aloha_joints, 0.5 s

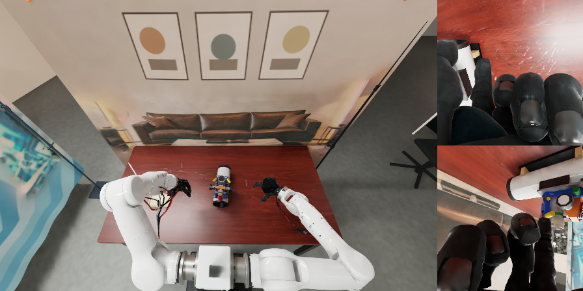R joints -93 -8 72 -110 -29 -18 -10, 411 -247 247, -13 41 -90, -94 -34 -2, 73, tips -77 -109 163, -51 -199 171, -30 -151 102, -14 -149 95, -2 -130 70. L joints -51 -72 92 -111 -71 -11 -1, 393 186 234, -45 -60 -66, 74 17 -66, 27, tips -26 137 201, -10 163 189, -1 133 118, 2 131 100, 14 126 83. Camera -71 -30 1282, 63 4 -77, 4 -100 -2
[-0.893, -1.259, 1.609, -1.937, -1.237, -0.198, -0.021, 0.29, -0.026, 0.137, 0.201, -0.010, 0.163, 0.189, -0.001, 0.133, 0.118, 0.002, 0.131, 0.100, 0.014, 0.126, 0.083, -1.618, -0.134, 1.253, -1.922, -0.504, -0.314, -0.172, 0.76, -0.077, -0.109, 0.163, -0.051, -0.199, 0.171, -0.030, -0.151, 0.102, -0.014, -0.149, 0.095, -0.002, -0.130, 0.070]

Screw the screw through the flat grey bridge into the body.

[-0.746, -1.241, 1.502, -1.726, -1.504, -0.083, -0.406, 0.27, -0.026, 0.137, 0.201, -0.010, 0.163, 0.189, -0.001, 0.133, 0.118, 0.002, 0.131, 0.100, 0.014, 0.126, 0.083, -1.618, -0.134, 1.253, -1.922, -0.504, -0.314, -0.172, 0.78, -0.076, -0.110, 0.164, -0.051, -0.199, 0.171, -0.030, -0.151, 0.102, -0.014, -0.149, 0.095, -0.003, -0.130, 0.070]
